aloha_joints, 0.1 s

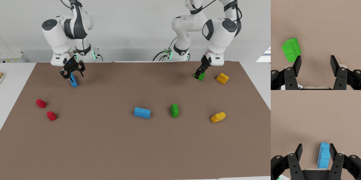R joints 2 -25 3 -157 7 138 -33, 387 -359 97, 7 8 -99, 55 -83 -3, 66. L joints -3 -24 1 -153 0 128 -40, 378 420 104, -3 -1 -100, 66 -75 -1, 66. Camera 989 -29 791, -59 4 -81, 3 100 2
[-0.049, -0.416, 0.014, -2.673, -0.001, 2.240, -0.698, 0.75, 0.030, -0.429, 0.054, -2.747, 0.128, 2.403, -0.582, 0.76]

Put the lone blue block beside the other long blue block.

[0.002, -0.545, 0.025, -2.786, 0.017, 2.259, -0.735, 0.75, -0.025, -0.532, 0.053, -2.808, 0.084, 2.353, -0.557, 0.76]
